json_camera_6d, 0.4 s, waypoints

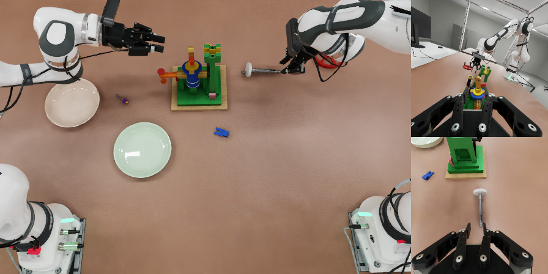R 284 -254 1117, -40 29 87, -1 -95 32, 37. L -140 -289 964, 97 14 20, 1 79 -61, 45. Camera 1039, -2 -33 -94
{"right": {"position": [0.284, -0.254, 1.117], "rotation": [-0.918, -0.119, -0.378, -0.008, -0.948, 0.318], "gripper": 0.037}, "left": {"position": [-0.140, -0.289, 0.964], "rotation": [0.243, -0.595, -0.766, 0.006, 0.791, -0.612], "gripper": 0.045}}

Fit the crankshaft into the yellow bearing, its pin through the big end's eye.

{"right": {"position": [0.271, -0.262, 1.144], "rotation": [-0.913, -0.146, -0.380, -0.033, -0.905, 0.425], "gripper": 0.036}, "left": {"position": [-0.140, -0.289, 0.964], "rotation": [0.243, -0.595, -0.766, 0.006, 0.791, -0.612], "gripper": 0.045}}
